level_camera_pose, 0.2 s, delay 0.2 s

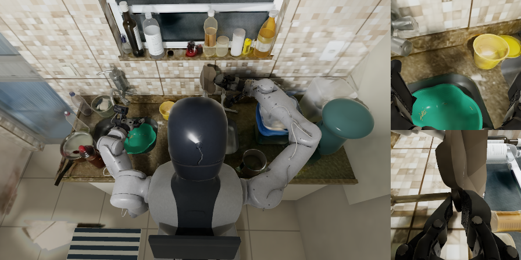R 87 795 740, -96 0 27, 0 -100 0, 11. L -349 933 637, 29 27 92, 95 -3 -30, 121. Camera 1135, -2 87 49, 100 2 0
R522699435404500527500400500011 L413733409529527592595497470121

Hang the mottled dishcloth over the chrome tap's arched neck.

R522699438404500527500400502000
